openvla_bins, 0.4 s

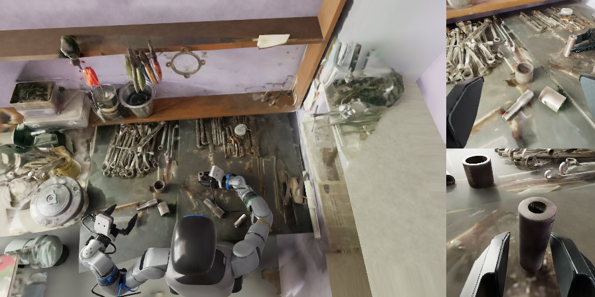R -92 129 1169, -93 -10 36, 27 -83 48, 34. L -343 221 928, 37 -64 68, 93 33 -19, 82. Camera 1119, 2 -49 -87

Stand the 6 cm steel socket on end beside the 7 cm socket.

142 127 117 128 129 128 104 128 128 128 128 128 128 255
